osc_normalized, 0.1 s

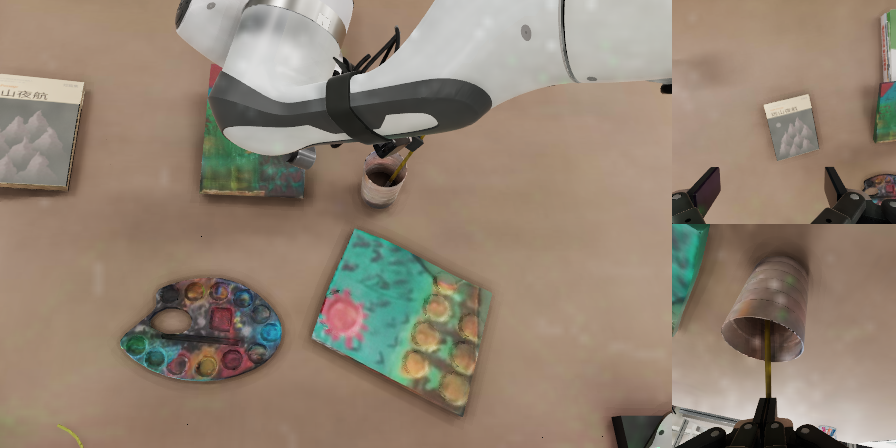R 413 -144 131, 0 -75 -66, 97 17 -19, 4. L 568 484 504, -3 -1 -100, -12 -99 2, 88. Camera 0 -3 721, 43 -5 -90, 0 -100 6

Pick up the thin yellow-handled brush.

[0.000, 0.000, 0.000, 0.000, 0.000, 0.000, 0.99, 0.000, 0.000, 0.000, 0.000, 0.000, 0.000, -1.00]
